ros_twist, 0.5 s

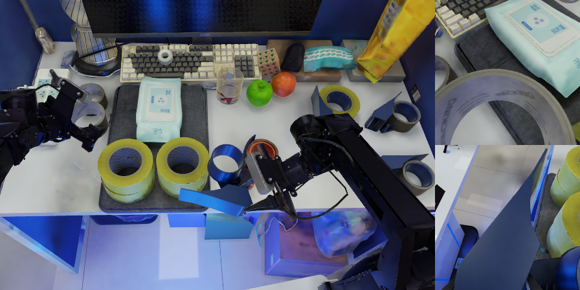R 235 -154 188, -11 83 -55, 99 14 1, 41. L 512 166 149, 55 -56 -63, -73 -69 -2, 86. Camera -14 -3 858, 49 -15 -86, -20 -98 6

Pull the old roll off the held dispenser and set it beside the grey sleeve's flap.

right_twist: {linear: {x: -0.009, y: -0.020, z: -0.029}, angular: {x: -0.01, y: -0.01, z: -0.01}}
right_gripper: {position: 0.000}
left_twist: {linear: {x: 0.047, y: 0.057, z: -0.126}, angular: {x: -0.06, y: -0.01, z: 0.44}}
left_gripper: {position: 0.046}
